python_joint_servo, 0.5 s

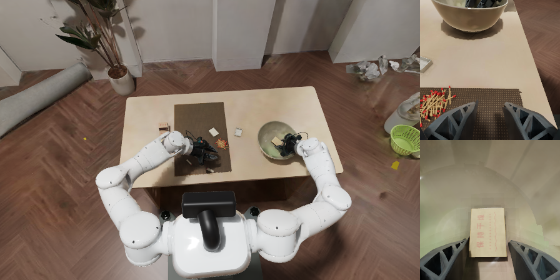R joints -46 -30 28 -57 40 7 38, 541 -395 24, 56 36 -74, 67 -73 15, 41. L joints 28 -53 -5 -80 -45 13 -42, 449 -33 97, 4 -78 -62, -100 -5 0, 26. Camera -118 -1 1262, 49 -1 -87, -3 -100 -1
right.servo_j([-0.809, -0.524, 0.485, -0.992, 0.694, 0.122, 0.665])
right.gripper.move(0.041)
left.servo_j([0.486, -0.928, -0.080, -1.389, -0.777, 0.221, -0.725])
left.gripper.move(0.026)

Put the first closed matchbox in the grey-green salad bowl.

right.servo_j([-0.786, -0.395, 0.516, -1.131, 0.750, 0.224, 0.746])
right.gripper.move(0.040)
left.gripper.move(0.025)
